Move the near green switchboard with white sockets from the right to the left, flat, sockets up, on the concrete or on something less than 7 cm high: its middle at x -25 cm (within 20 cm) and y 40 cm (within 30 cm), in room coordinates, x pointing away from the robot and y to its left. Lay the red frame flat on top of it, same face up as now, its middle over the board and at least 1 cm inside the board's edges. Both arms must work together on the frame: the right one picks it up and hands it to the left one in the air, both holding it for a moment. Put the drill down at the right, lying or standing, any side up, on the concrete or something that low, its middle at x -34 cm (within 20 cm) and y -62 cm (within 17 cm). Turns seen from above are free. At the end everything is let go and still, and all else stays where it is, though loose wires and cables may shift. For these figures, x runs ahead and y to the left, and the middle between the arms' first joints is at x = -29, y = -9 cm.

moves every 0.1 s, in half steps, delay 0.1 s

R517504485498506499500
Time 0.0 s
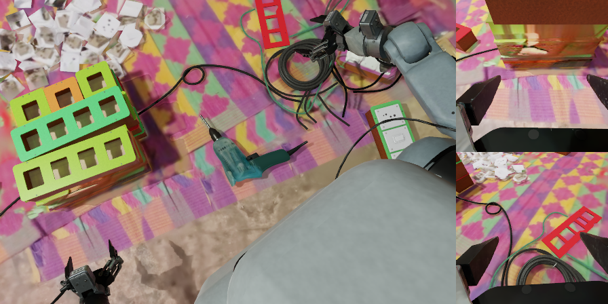C578 R551751387431560540549498587102e633682272 L412751245467557575592500540102e491668127

R535508468498512496500
R563516438496520495500
R581518421496524495500
R594522408494528494500
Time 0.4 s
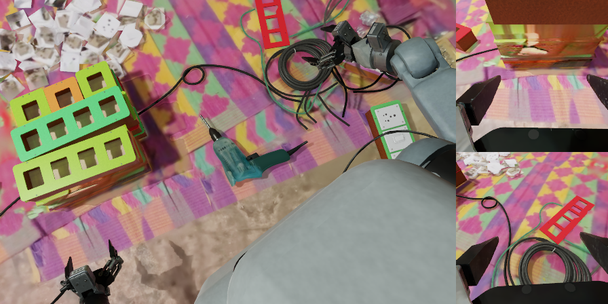C578 R562754377438563548560498580102e635680259 L412751245467557575592500540101e491668127

R597520408494530494500
R601520406492530495500
R601520406492530495500
R602520408494530494500
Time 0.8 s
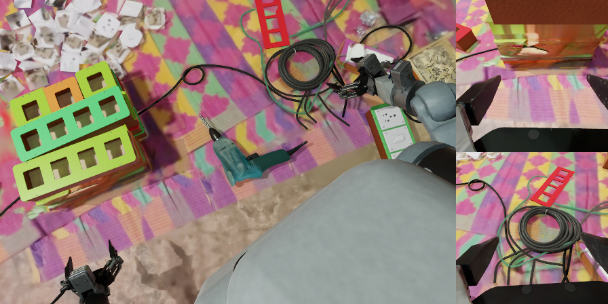C578 R580758361450567555574499568102e634674237 L412751245467557575592500540101e491668127

R599522404493530496500
R601522406492532495500
R603520407492532495500e489434429
R602522408491530496500e500428445
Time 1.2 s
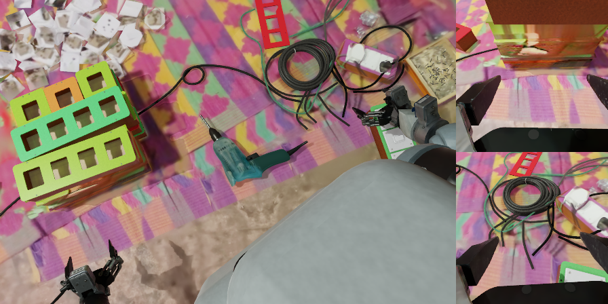C578 R600762342466571561587499549102e628665217 L412751245467557575592500540101e491668127

R600530403491528496500
R599544402489528498500
R599552404491526499500e501458479
R587570423494516498500e524472511
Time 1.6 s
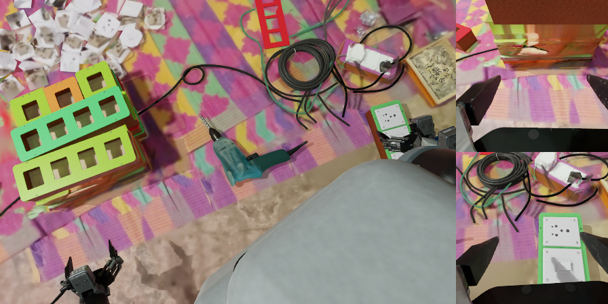C578 R622769323480575564596500529102e626656208 L412751245467557575592500540101e491668127

R571592427495506497500
R547580449
R532564461e523510531
R516532482e526496526
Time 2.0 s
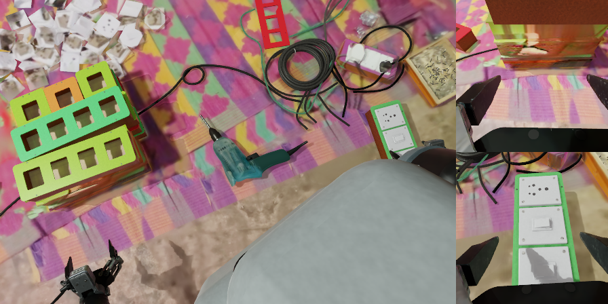C578 R632782313483576563597500526102e629655210 L412751245467557575592500540101e491668127

R506516487
R502504494
hold
hold
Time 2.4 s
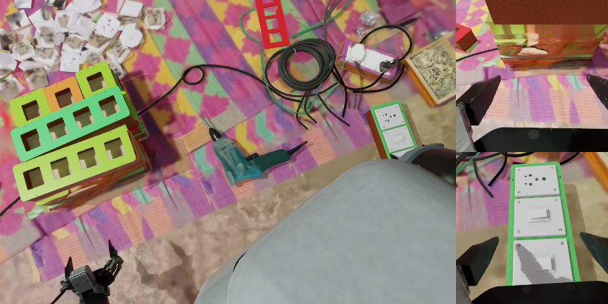C578 R633785312483576563596500526102e632655213 L412751245467557575592500540101e491668127

R500506500
R501512503
R501512503e519496522
R499512502e524492525
R499514497
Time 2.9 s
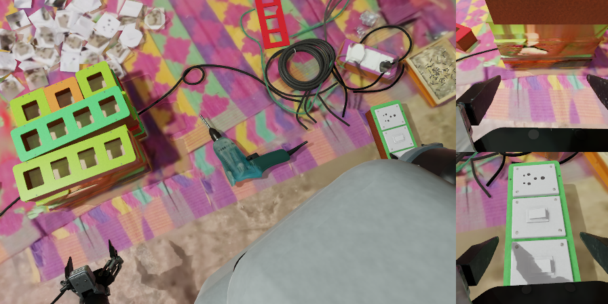C578 R633787313483576563597500526102e633655215 L412751245467557575592500540101e491668127

R499512497
R501512503
R498514503e513502520
R499512502e516496520
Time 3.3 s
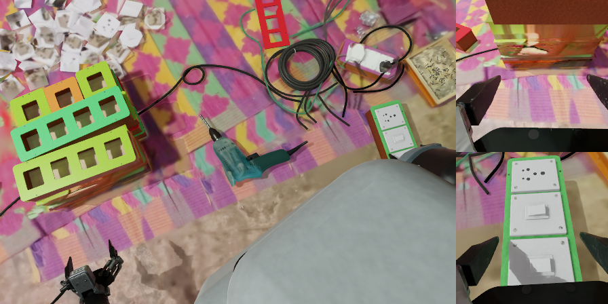C578 R633789313483576563597500526102e635655218 L412751245467557575592500540101e491668127

R498512499
R500514496
R498512499
R500512500
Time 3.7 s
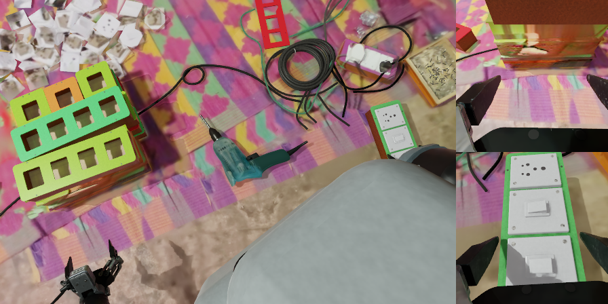C578 R633791313483576563597500526102e636656220 L412751245467557575592500540101e491668127

R500514500e509504515
R497512501e511500516
R498512499
R498514499
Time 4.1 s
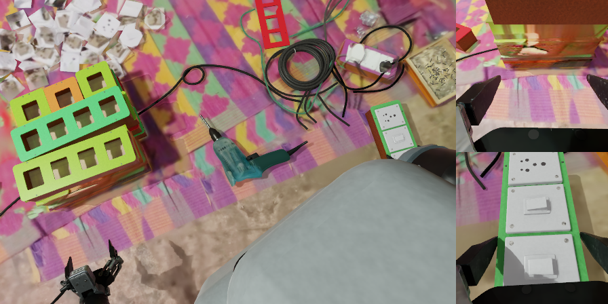C578 R633793313483576563596500526102e637657222 L412751245467557575592500540101e491668127

R500512500
R497512501
R497514501
R497512501
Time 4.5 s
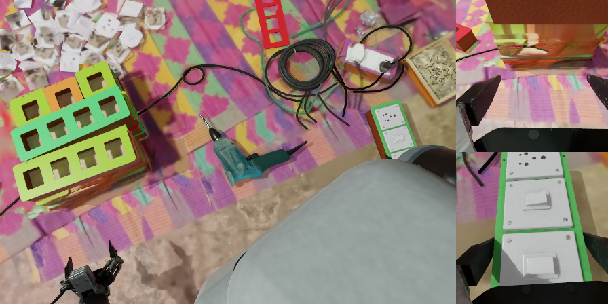C578 R634796313483576563597500526102e637659223 L412751245467557575592500540101e491668127

R498506499
hold
hold
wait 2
R499500502500500500460
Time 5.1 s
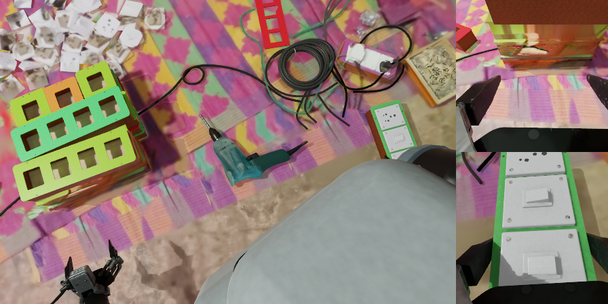C578 R633797312483576563597500526102e636660224 L412751245467557575592500540101e491668127

R499500502500500500460
R500500500500500500460
R500500500500500500460
R500500500500500500460
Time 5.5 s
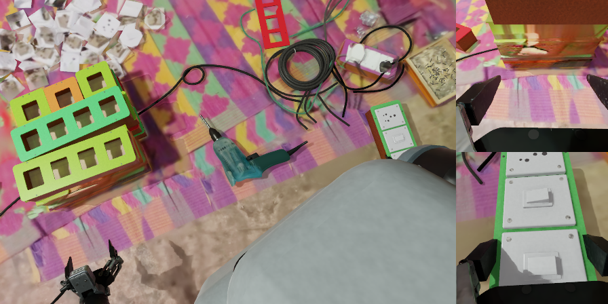C578 R633797312483576563597500526090e636660224 L412751245467557575592500540101e491668127

R500500500500500500460
R500482500
R500464500
R501442506
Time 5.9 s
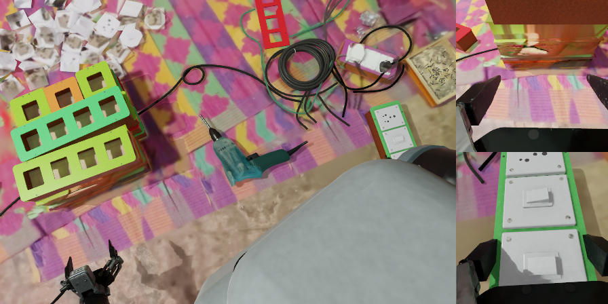C578 R633796311483577562596500526090e637658223 L412751245467557575592500540101e491668127

R502428511
R499436509
R499448509
R499470509e509474501
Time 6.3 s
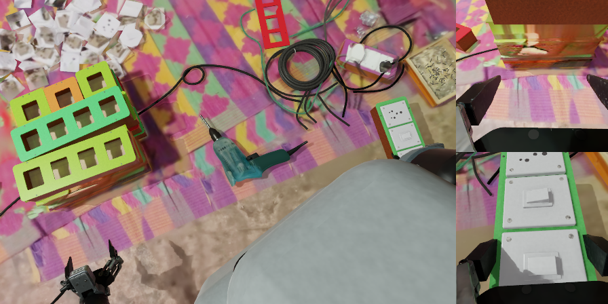C578 R633785312483577562596500527090e639649220 L412751245467557575592500540101e491668127

R502484508e507486504
R498492506
R498496503
R500496504
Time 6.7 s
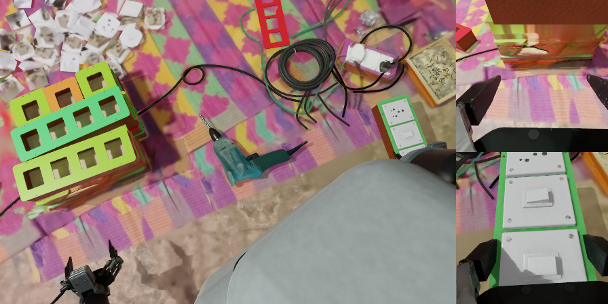C578 R633782312483577562596500526090e640646220 L412751245467557575592500540101e491668127

R501496506
R501496506
R501496506
R501494506
R500494504
R500496504
R500496504
R500496504
R500496504
R500496504
R500496504
R502498504
hold
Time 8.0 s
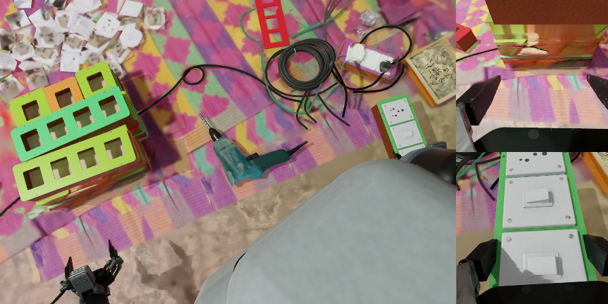C578 R633782312483576562596500526090e640646220 L412751245467557575592500540101e491668127

hold
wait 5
R489482510500498500490
R481464519500496500490
R454444542500486500490
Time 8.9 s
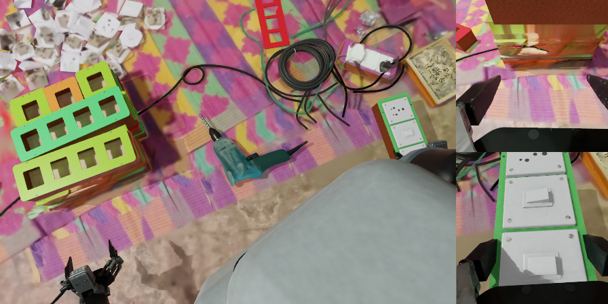C578 R632780313483577562596500527090e641645221 L412751245467557575592500540101e491668127

R434434558500478500490
R406446580502466501490
R390464586502456501490
R382480588501452503490
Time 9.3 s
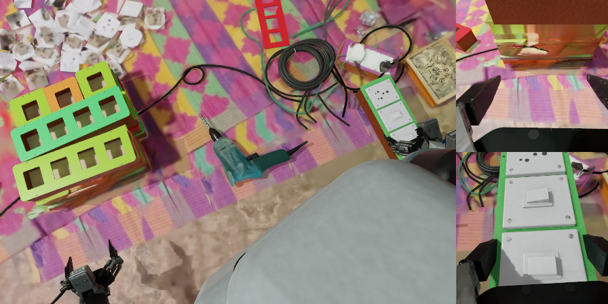C578 R619770325472577558590499544090e646640229 L412751245467557575592500540101e491668127

R386488589500452500490
R386494581500452500490
R384496573502452501490
R383502541500452500490e506532599
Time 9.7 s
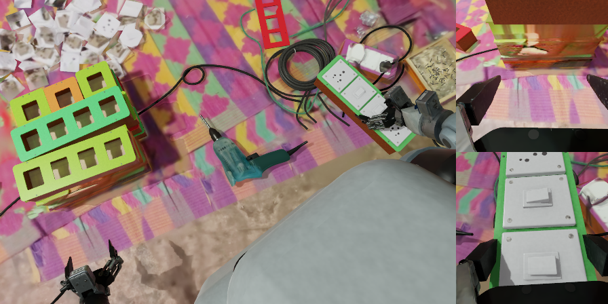C578 R596767343454576545569500572090e652644250 L412751245467557575592500540101e491668127

R380502520500454500490e498530592
R370504488497454501490
R365502470499454502490
R363502443499454502490
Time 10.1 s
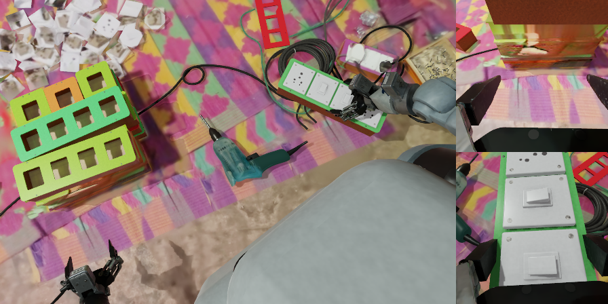C578 R571768346442577527542499591090e652649269 L412751245467557575592500540101e491668127

R367502429499458502490
R374500415497462501490
R377498410499464502490
R379498403499464502490e476548523
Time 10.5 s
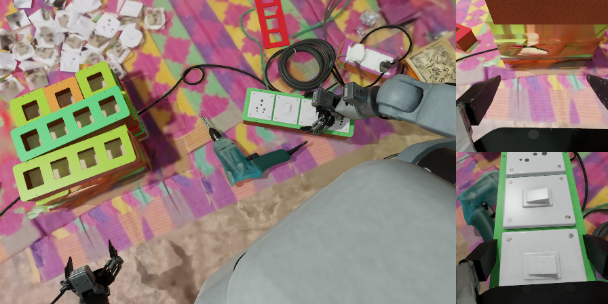C578 R544769330437577507511499599090e648655282 L412751245467557575592500540101e491668127

R383500401499466502490
R382498398498468503490
R383496397498468503490
R383496397498468503490
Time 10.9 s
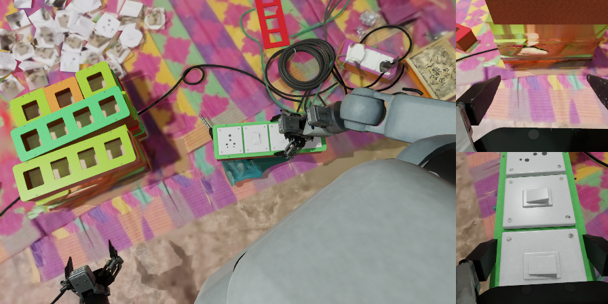C578 R523770311437578492487500599090e642667286 L412751245467557575592500540101e491668127

R383498397498470503490
R384500395498472503490
R387500392498472503490
R389500391499472502490
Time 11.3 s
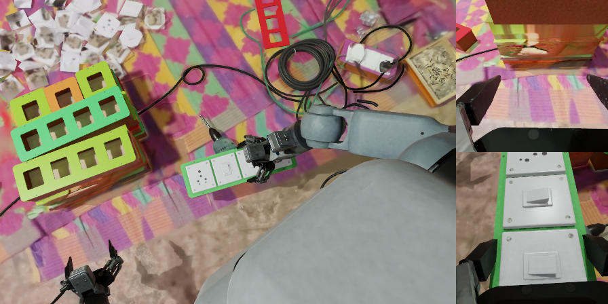C578 R504771294439577481470500595090e631680288 L412751245467557575592500540101e491668127

R394504391499474502490
R395506390499476502490
R400510389499476502490
R404512384497478501490
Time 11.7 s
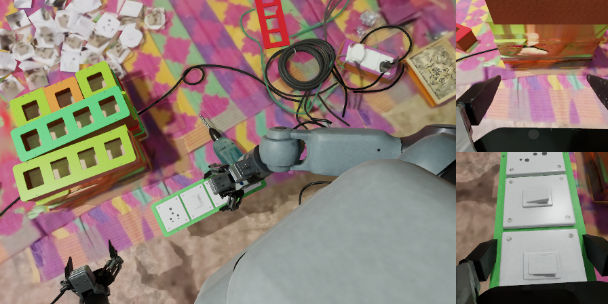C578 R483773273443577471453499589090e614695287 L412751245467557575592500540101e491668127

R408516384497480501490e399558464
R409520382497482501490e397552453
R410522381498484499490
R412532385500484500490
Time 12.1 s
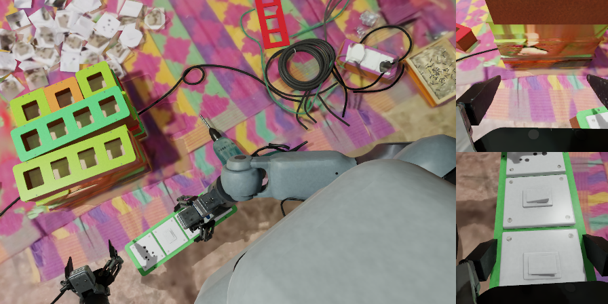C578 R465777251448577463442500582090e594706282 L412751245467557575592500540101e491668127

R414540386500484500490
R441562417498488499490
R465578447498492499490
R490576482
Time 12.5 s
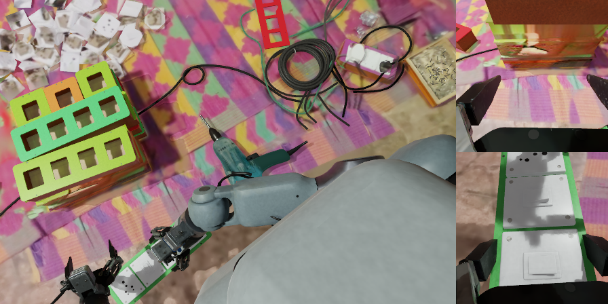C578 R450788232451576458435500576090e576711275 L412751245467557575592500540101e491668127

R498554489
R495532492
R495522492
R495508492e490500512
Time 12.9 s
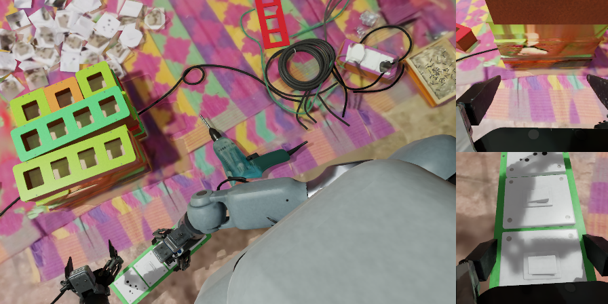C578 R450797232452577458435500576090e572711274 L412751245467557575592500540101e491668127

R494500494e493498515
R499500494
R500500496
R500500496
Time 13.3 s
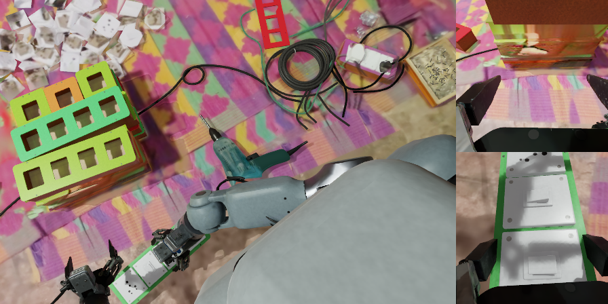C578 R449797231451576458435500576090e571711275 L412751245467557575592500540101e491668127

R499500494
R499500494
R500500496
R500500496
R500500496
R499500494
R499500494
R500500496
R500500496
R500500496
R500500496
R500500496
R500500496
R500500496
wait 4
R500498500500500500514
R500498500500500500512
R500498500500500500511
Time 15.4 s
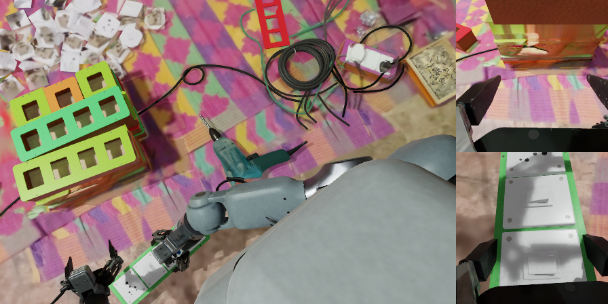C578 R449797231452577458434500575094e571711275 L412751245467557575592500540101e491668127

hold
R506478506e509496523
R511454509e520494532
R523426534503504502500
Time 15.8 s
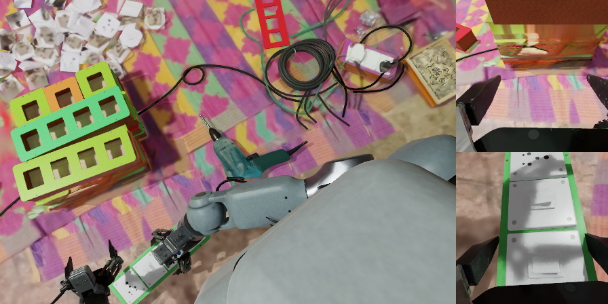C578 R451793231452577458435501576101e575710278 L412751245467557575592500540101e491668127

R534406548501508503500
R555422581498520503500
R566440609498530506500
R584466625501534503500
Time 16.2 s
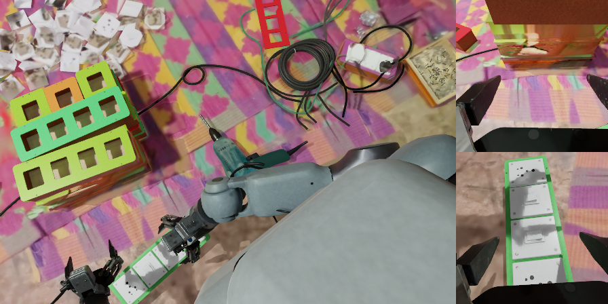C578 R462779246446576464445501583101e590707282 L412751245467557575592500540101e491668127

R580470623501534503500
R578476626501534503500e608456476
R582482628500536504500e599452468
R582486631501538503500
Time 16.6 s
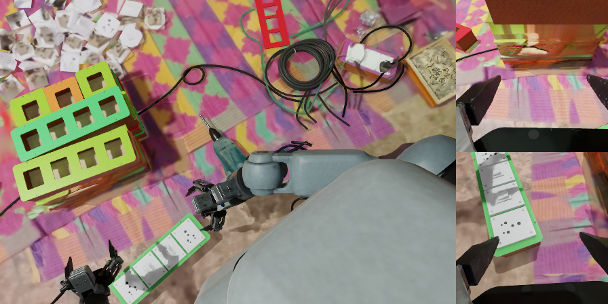C578 R476775267439575475463500593101e610699280 L412751245467557575592500540101e491668127

R583490634502538501500
R576490634502538501500
R578494638501540498500
R574498640501542498500
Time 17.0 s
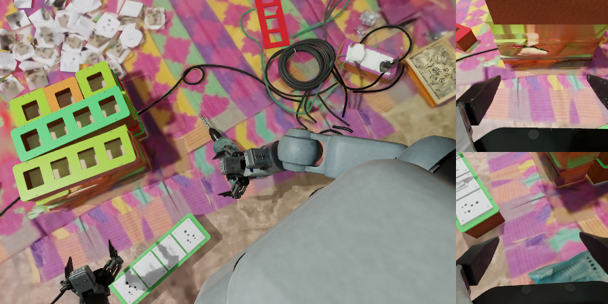C578 R491773293433574492489501599101e624690275 L412751245467557575592500540101e491668127

R570498642503544499500
R569504644502546497500
R565506646500548496500
R560506648500550496500
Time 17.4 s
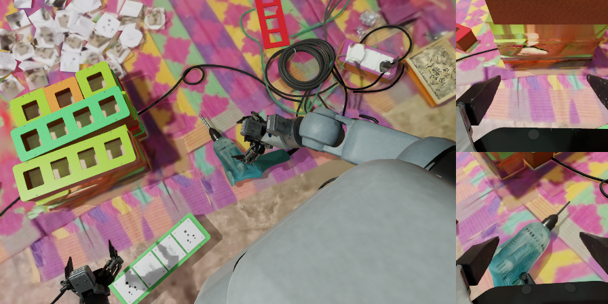C578 R506773324436575516525501597101e628688269 L412751245467557575592500540101e491668127

R560508648500552496500
R557510648499552494500
R553510651499554494500
R549510653499554494500
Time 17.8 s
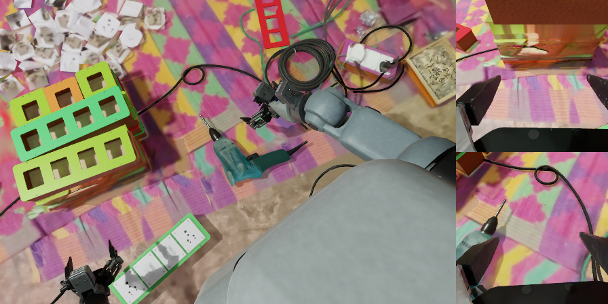C578 R517775352449578536558500582101e621694267 L412751245467557575592500540101e491668127

R549512650498554496500e437542536
R549512653498554496500e467516585
R552516652497552493500
R551522647495550492500
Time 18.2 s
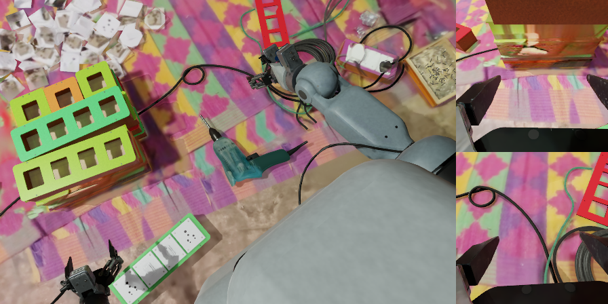C578 R525777378465580549582501557101e610700274 L412751245467557575592500540101e491668127

R547526642493550496500
R549534643493546496500
R548544640492544497500
R543566615491532496500e431482603
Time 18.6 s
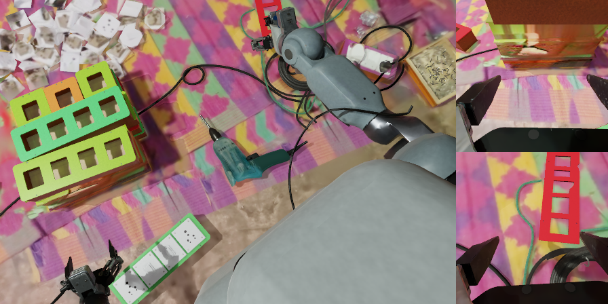C578 R533783406484583554596500528101e597702292 L412751245467557575592500540101e491668127

R537586590489518498500e448466607
R539580558493506493500
R533564538492504495500
R518534516
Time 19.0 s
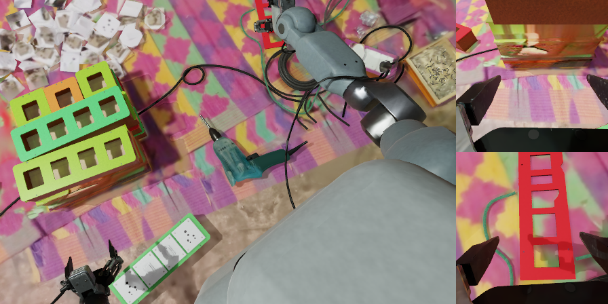C578 R538796422491586551599501517101e585699308 L412751245467557575592500540101e491668127

R510512506
R504502500
hold
hold
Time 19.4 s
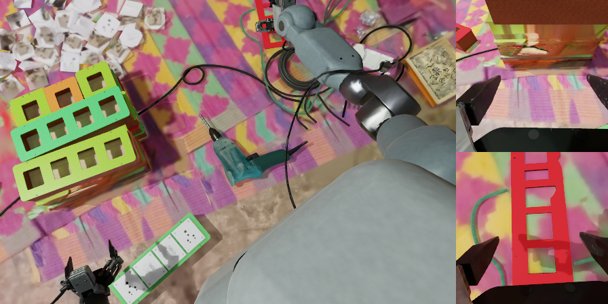C578 R540799423492587549599500516101e582697311 L412751245467557575592500540101e491668127

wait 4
R503506502
R503512502
R503514499
R499514497
R501516498
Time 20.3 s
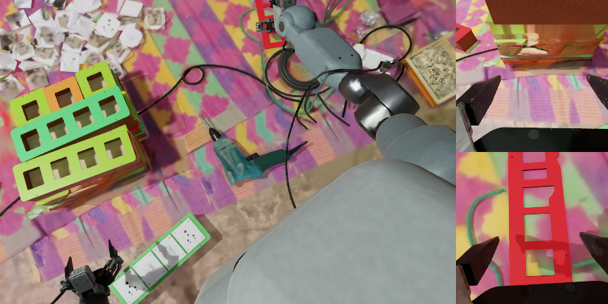C578 R540801424492587549599500516101e582697312 L412751245467557575592500540101e491668127

R501514498e502492511
R501514498e502492511
R504514500
R503514499
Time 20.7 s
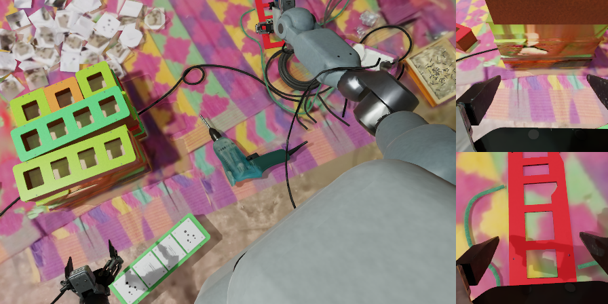C578 R540803424492587549599500516101e581696314 L412751245467557575592500540101e491668127

R502514497
R499514497
R501512498
R499512497
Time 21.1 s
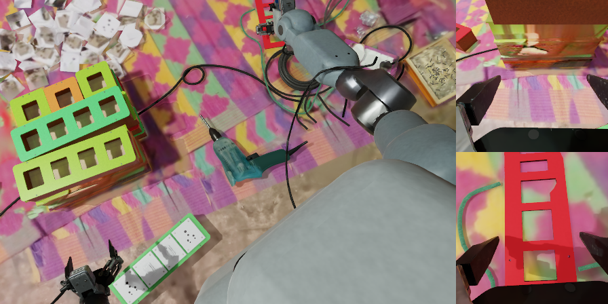C578 R540805424492587549599500516101e580696315 L412751245467557575592500540101e491668127

R498510499
R499510497e501494510
R499510497e501492510
R506508502
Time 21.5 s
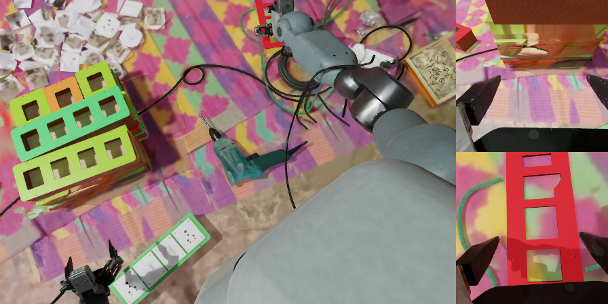C578 R539807423491587549599501516101e579695316 L412751245467557575592500540101e491668127

R506510499
R500500500
R500500500
hold
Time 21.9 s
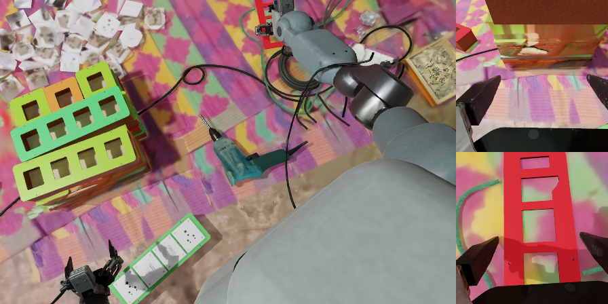C578 R540807424492587550599500516101e578694317 L412751245467557575592500540101e491668127

hold
hold
hold
R500498500502500501460
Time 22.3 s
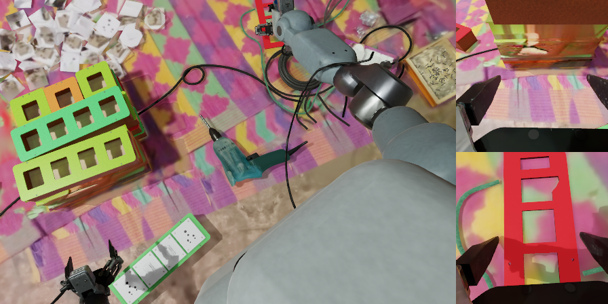C578 R540807424492587549599500516101e578694317 L412751245467557575592500540101e491668127

R500494500502500501460
R500498496500500500460
R502502494498500499460
R502486497500500500460
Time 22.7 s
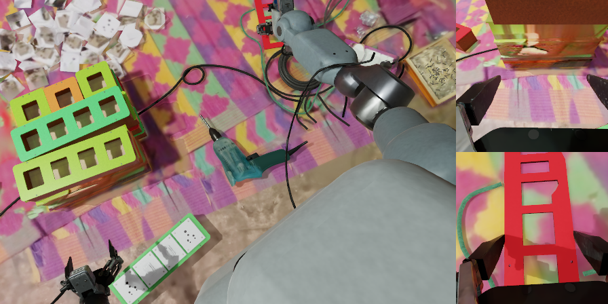C578 R540806425492586550599500516087e580695316 L412751245467557575592500540101e491668127

R502468497499500502460
R503448502
R500434507
R497440505
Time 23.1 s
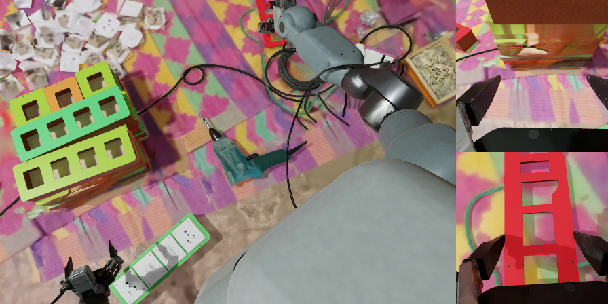C578 R541800423492587549599500516087e584695315 L412751245467557575592500540101e491668127

R495452504e534488505
R498474503e523488508
R502488504
hold
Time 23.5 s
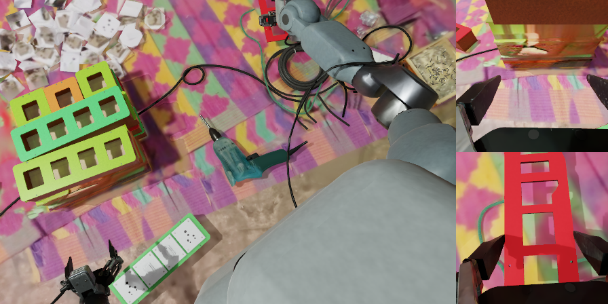C578 R540793424491586550599501516087e590693314 L412751245467557575592500540101e490668127

hold
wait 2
R497486482501492498490 L512500503498508499500
R492472464501484498490 L523500505497514498500
R484448435500472500490 L540500509494526498500
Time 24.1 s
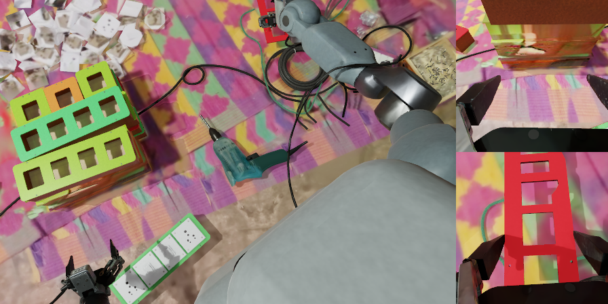C578 R540791422490586549598500520087e594692313 L414751245470558576593500537101e489667126

R476430416502464501490e611454486 L552502512493534500500
R471422401502456501490e622430495 L560500514491540499500
R467426389503450499490 L567502514489542498500
R463446376499448502490 L567500514491544499500
